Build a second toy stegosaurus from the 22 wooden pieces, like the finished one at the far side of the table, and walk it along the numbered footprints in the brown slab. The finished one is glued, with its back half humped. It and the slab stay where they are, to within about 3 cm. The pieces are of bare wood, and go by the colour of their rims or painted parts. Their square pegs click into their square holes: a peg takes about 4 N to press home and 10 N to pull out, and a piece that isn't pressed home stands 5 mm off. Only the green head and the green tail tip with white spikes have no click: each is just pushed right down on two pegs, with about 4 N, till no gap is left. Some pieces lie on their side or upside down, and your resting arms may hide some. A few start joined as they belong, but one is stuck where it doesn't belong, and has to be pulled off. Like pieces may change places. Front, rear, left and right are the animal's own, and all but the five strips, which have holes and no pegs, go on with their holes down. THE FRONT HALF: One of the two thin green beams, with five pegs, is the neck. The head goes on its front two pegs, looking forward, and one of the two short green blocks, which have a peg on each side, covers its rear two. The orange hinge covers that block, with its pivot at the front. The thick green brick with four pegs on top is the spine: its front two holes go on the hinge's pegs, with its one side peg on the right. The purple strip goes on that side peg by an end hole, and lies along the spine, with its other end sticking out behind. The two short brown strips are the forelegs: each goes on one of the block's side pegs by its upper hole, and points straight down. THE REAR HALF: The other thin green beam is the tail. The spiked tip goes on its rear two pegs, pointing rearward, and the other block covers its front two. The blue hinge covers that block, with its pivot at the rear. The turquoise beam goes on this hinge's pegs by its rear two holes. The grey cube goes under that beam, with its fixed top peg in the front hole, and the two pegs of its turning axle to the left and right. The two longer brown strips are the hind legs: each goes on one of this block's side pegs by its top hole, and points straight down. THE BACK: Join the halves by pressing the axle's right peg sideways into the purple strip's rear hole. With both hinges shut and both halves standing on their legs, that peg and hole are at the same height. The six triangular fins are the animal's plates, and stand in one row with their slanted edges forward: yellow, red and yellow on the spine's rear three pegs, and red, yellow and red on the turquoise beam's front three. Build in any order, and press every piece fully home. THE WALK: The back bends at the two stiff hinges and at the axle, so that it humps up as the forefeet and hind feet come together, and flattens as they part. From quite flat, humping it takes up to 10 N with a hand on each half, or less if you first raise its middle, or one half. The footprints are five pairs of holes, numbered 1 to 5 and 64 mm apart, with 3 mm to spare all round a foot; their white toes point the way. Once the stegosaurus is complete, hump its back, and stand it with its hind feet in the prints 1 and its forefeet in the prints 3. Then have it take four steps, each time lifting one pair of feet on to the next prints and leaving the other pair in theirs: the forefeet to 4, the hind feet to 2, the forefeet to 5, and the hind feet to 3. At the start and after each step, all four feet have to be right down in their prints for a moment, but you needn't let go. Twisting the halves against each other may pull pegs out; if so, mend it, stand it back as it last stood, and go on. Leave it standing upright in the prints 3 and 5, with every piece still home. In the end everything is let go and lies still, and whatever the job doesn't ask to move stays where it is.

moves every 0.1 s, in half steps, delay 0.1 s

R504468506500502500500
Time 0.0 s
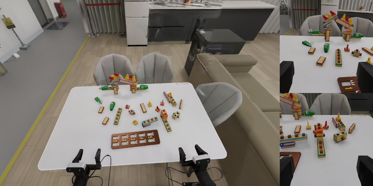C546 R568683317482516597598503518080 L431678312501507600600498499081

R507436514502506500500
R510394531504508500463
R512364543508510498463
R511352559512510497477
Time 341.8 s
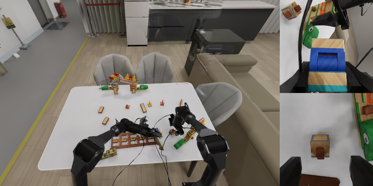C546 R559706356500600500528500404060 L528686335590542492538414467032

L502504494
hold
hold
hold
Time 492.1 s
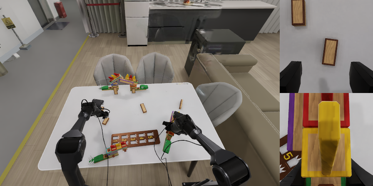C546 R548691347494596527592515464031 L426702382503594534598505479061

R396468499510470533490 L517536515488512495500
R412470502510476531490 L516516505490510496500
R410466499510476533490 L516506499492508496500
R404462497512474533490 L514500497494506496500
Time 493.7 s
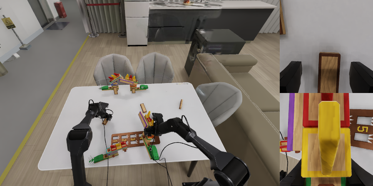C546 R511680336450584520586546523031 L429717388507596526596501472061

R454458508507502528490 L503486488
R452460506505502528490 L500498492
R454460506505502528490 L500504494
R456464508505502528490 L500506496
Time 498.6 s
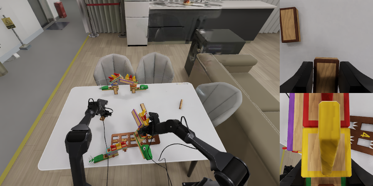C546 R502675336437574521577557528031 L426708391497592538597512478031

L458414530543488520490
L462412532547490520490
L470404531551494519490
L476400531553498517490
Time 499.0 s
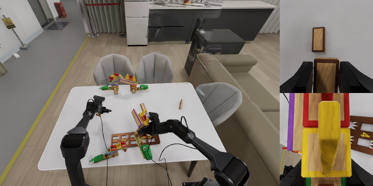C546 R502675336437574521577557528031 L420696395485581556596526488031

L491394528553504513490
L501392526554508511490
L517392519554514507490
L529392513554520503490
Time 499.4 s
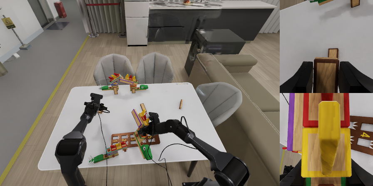C546 R502675336437574521577557528031 L419683398482564575594533495031

L546396504550526501490
L558400497548532498490
L569410485542536494490
L575420476538540492490
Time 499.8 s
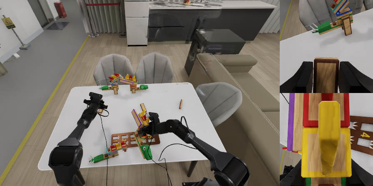C546 R502675336437574521577557528031 L426670396494545589594533490031

L580434468531540490490
L584446462525542487490
L570462469517534489490
L568472463513534489490
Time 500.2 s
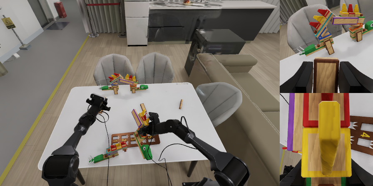C546 R502675336437574521577557528031 L438661391514532594592531475031

L568480455509534488490
L562484457507532488490
L562490453503532486490
L563496447499532486490
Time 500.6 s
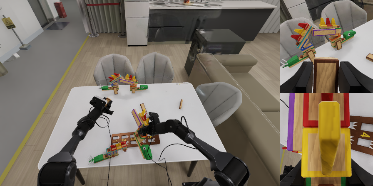C546 R502675336437574521577557528031 L448658383532527591588528461031

L557500449497530486490
L555504445495530486490
L555510441491530486490
L549512442491528486490
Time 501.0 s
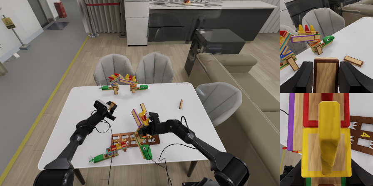C546 R502675336437574521577557528031 L458658373549527583580524445031

L547516440487528485490
L545520438487528485490
L541522440485526487490
L541524438483524487490
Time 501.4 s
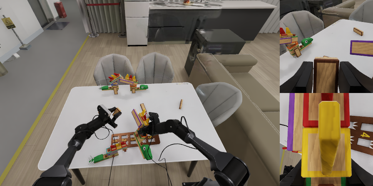C546 R502675336437574521577557528031 L466659361564528572570518431031

L539524436481524487490
L539526436479524487490
L539528434477524487490
L537530434475522485490
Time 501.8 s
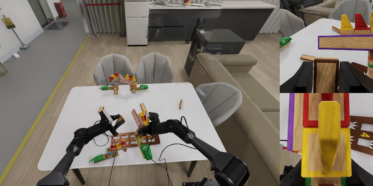C546 R502675336437574521577557528031 L473662348574531559559512420031

L535530440477520485490
L539532440475520487490
L539532444475520487490
L530526463479514489490
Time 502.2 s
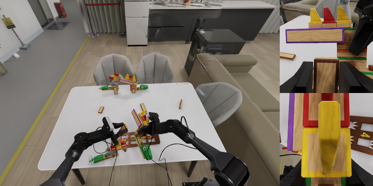C546 R502675336437574521577557528031 L479665336582534545547503412031

L529528475481510489490
L529528481483508489490
L525524489483504489490
L524524499485502489490
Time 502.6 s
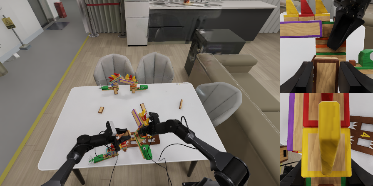C546 R502675336437574521577557528031 L483669330586536537540499408031

L526524509487498489490
L523524513486496491490
L517526521488494491490
L515526527488492493490
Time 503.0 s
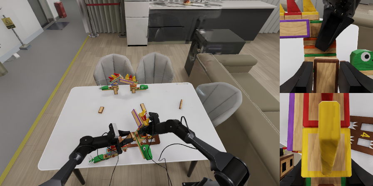C546 R502675336437574521577557528031 L487670328587535534537497407031

L515528529488492493490
L511524527488492493490
L509524526488492493490
L511526527488492493490
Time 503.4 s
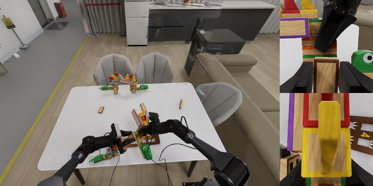C546 R502675336437574521577557528031 L489671329588534534537498407031

L511524525488492493490
L507522522488492493490
L503520520488492495490
L501518520488492495490
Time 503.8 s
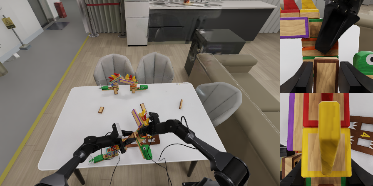C546 R502675336437574521577557528031 L490672329588534534537498407031

L501518518486492495490
L501518518486494493490
L501512514490494496490
L499506510494496496490
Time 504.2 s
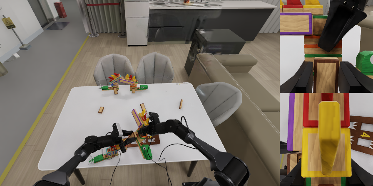C546 R502675336437574521577557528031 L490674331587534535539493408031

L500502504
hold
hold
hold
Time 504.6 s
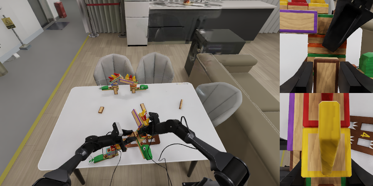C546 R502675336437574521577557528031 L490675332587534536541491409031

hold
L502500500
L504502500
L504502500
L506502500
L508504498
L508506498
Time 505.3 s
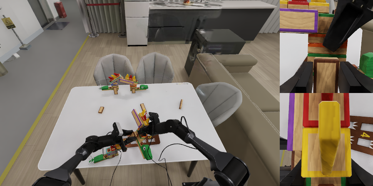C546 R502675336437574521577557528031 L491675332587534535540491409031

L506506500
L504504502
L504504502
L506502502
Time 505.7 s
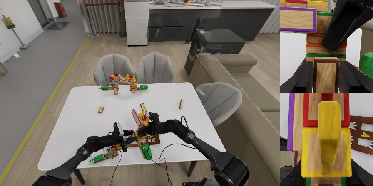C546 R502675336437574521577557528031 L491676332587534535540491409031

L506502502
L504502502
L506502502
L506502502
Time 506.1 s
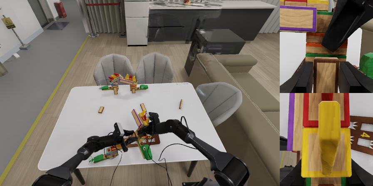C546 R502675336437574521577557528031 L492676332587534535541490409031

L506502502
L504500500
hold
hold
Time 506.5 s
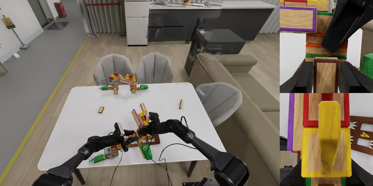C546 R503675336437575521577557528031 L492676332587533535541490409031

hold
hold
hold
hold
hold
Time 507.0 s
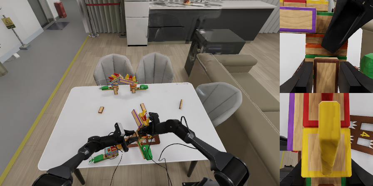C546 R503675336437575521577557528031 L493677332587534535540491409031

L504502502
L506502504
R496492500500500502490 L508506504
R492486498502500506490 L506510504500500500490
R488480495502500508490 L506512502498500502490
R482474495501500510490 L506516502
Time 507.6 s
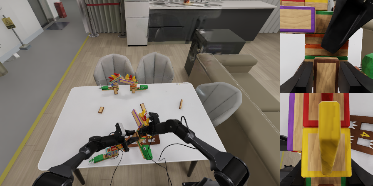C546 R503675336437575521577557529031 L494677333587534535540492409031

R480468493501502512490 L506520500496500504490
R476462491501502514490 L506524500496500504490
R474456491501502516490 L502526498494502506490
R471450488501502518490 L502530498492506506490
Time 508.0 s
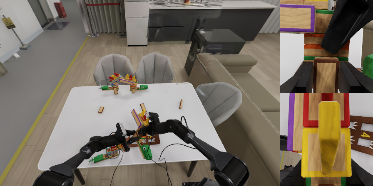C546 R502675336437574521577557528031 L494678333587534535540492409031

R473452489501502516490 L502528496494502504490
R471454487501500516490 L500528494496500502490
R471454485501500516490 L500528492496498506490
R471454485501500516490 L503526490496496510490
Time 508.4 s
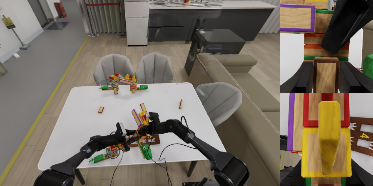C546 R503675337437574522577557529031 L494678334587533536540492409031

R471454485499500516490 L502526492491500512490
R471452485499500518490 L502526492489502511490
R477464489499502514490 L500520494492504508490
R482472491499502510490 L500514494496502504490
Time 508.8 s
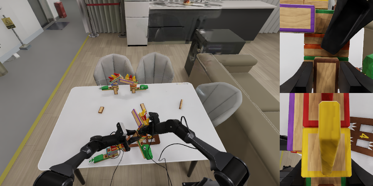C546 R503675337437575522577557529031 L495678334587535535540492409031

R486478493498502508490 L498512496498502500490
R488482493498502508490 L498510496
R490486496498502506490 L498508496498500498490
R492488496 L498506496
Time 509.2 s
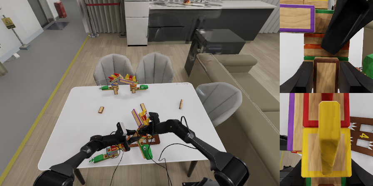C546 R503675337437575522577557529031 L495678334587535535540493409031

R494492496498502504490 L496502496
R498496498498502502490 L494498496498500498490
R502500500 L490494497
R502502500498502500490 L492494496500500496490
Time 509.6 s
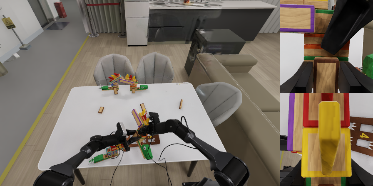C546 R503675337437574521577557529031 L494678334587535535540492409031

L494494496
L494496496
L494496496
L494496496
L496496496
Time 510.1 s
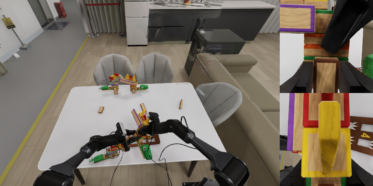C546 R502675336437574521577558528031 L494678333587534535540492409031

L496496498
L496496498
L498496498
hold
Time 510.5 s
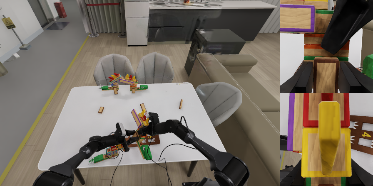C546 R502675336436574521577558528031 L494678333587534535540492409031

R504500502
R504500502
R504500502
R504500502
hold
L500498500500500500522
L500500500500500500522
L492498498500500500518
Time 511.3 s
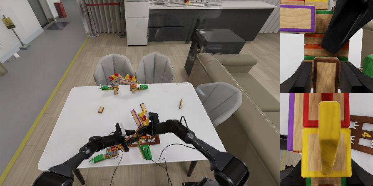C546 R503675337437575522577557528031 L493677333587533536541492409049

R496500496 L488498493
R512512491500494498490 L481494487
R535524490502488494490 L473494481
R545526474507478484490 L469496478
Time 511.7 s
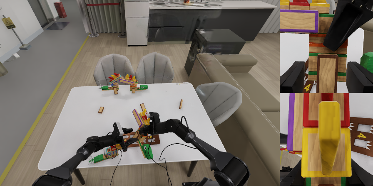C546 R506677337439576521578555529031 L490675332587532537541493409052

R544520460511470479490 L469496478
R537514448513466475490 L458486498500498502500
R537516446513466471490 L449474517502492502500
R524514459509474476490 L461480520502492502500
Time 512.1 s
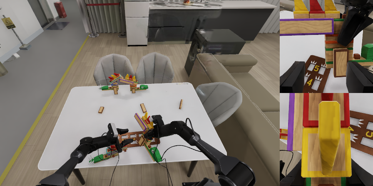C546 R513679332445581518579543544031 L482672331586532539543495410052

R520516465507478478490 L466478540506486504500
R520516467507480478490 L467480560510482504500
R524518467507480476490 L460476576512476505500
R517516473505484482490 L467488564508478504500
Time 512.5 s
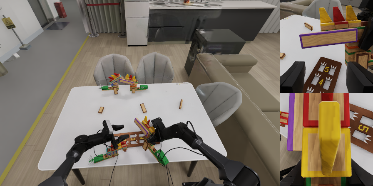C546 R517680327452586517577531555031 L477666337583530546548500412052

R519518475505484482490 L464492572508476504510
R523520477507484480490 L462490582510472504510
R527522475509480476490 L453484594512468507505
R521520479507484480490 L464490574508474504500
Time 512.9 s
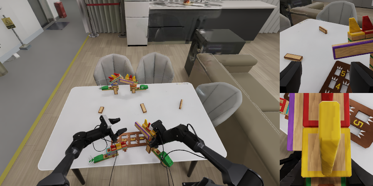C546 R520681324459589518575522562031 L472663347577528557558507419061

R521520481507484478490 L460490574508474504500
R525522481509482476490 L456490578508472506500
R531524482511480475490 L447484589512468507500
R525522485507486480490 L458490570508474506500
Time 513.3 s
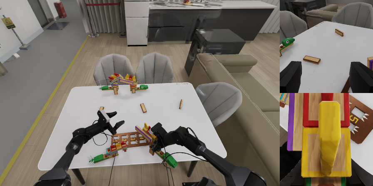C546 R523682321465592520571511570031 L466661357569526568567513427061

R525524487507486478490 L457490568508474506500
R527524489509482476490 L450488574508470506500
R533526488511480473490 L442484583510466506500
R535528490513478471490 L434484587510464508500
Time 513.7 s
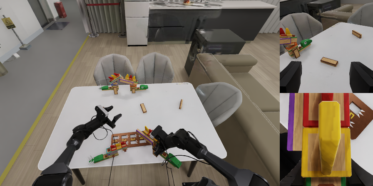C546 R526683319471593522566502575031 L460659367559524577575518437061

R534528492516476469490 L432484583508464508500
R534526494515476471490 L432484579508464508500
R536526496516476469490 L428486574505464510500
R536524498518476469490 L426486570505464510500
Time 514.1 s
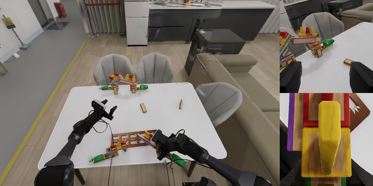C546 R531685318479594527557489581031 L450657380543522587585523452061

R534524500518476469490 L429488566503466510500
R534522502518476469490 L427490562501466510500
R534522504518474469490 L425490558499464512500
R534520506518476469490 L429490552499466512500
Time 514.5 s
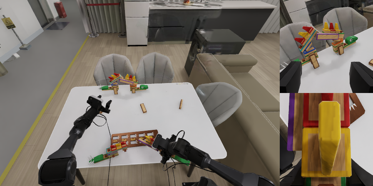C546 R534687317485593533546477586031 L438658390525523594592526469061

R534520508520474469490 L427494548497468512500
R534518510522472467490 L428498546495468512500
R529518512520474469490 L434498541493472512500
R527516513522472469490 L434504537489472511500
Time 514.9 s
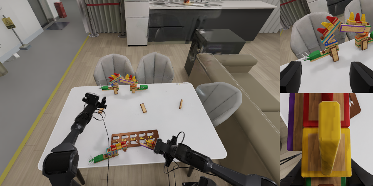C546 R538688316491592539532466588031 L425662398506528596595528486061

R527514515524470469490 L434506535488472509500
R525512515521472471490 L442502529490476509500
R523510517524470469490 L445510525486478509500
R523510519526468467490 L445518523480478509500
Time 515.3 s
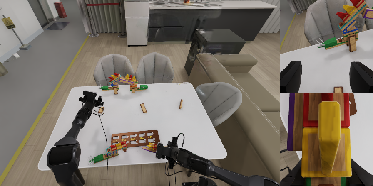C546 R541689316493589546519456588031 L415668402491538592596528498061

R519508519524472469490 L457510518484484509500
R519508519526470467490 L463518512478488507500
R519506521528468467490 L465526512474488505500
R517504521524474469490 L475512511480494505500
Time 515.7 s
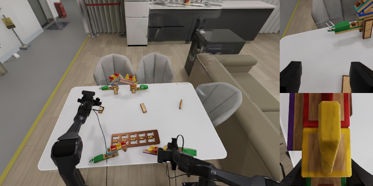C546 R542690317493584553502447585031 L408678405482553583596526505061

R515502523528470469490 L484520507478496503500
R515500523530466465490 L488528507474500499500
R515500521526472469490 L494508506482502501500
R515498523528472467490 L500516502478506499500
